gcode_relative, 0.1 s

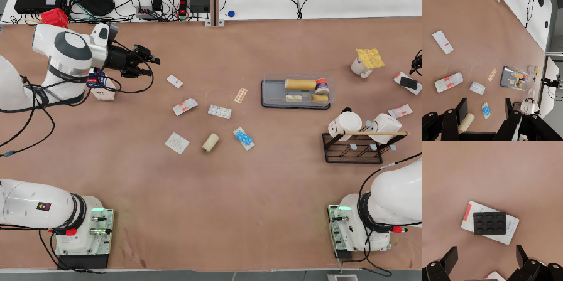R 573 -891 89, 0 0 -100, -37 -93 0, 89. L 485 236 289, 20 -74 -64, 18 -61 77, 63. Camera -85 18 1038, 36 1 -93, 0 -100 -2

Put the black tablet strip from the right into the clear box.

T1 G91 G1 X0.0 Y-0.3 Z-0.3
T2 G91 G1 X0.0 Y0.0 Z0.0 A0.0 B0.0 C0.0 S62.1
